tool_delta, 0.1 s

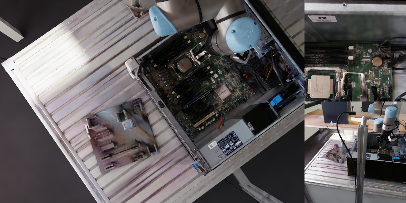R 181 991 250, -10 99 14, 81 0 59, 27. Camera 1092, 0 100 7, 100 0 0

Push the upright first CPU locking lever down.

R497503517500500500501
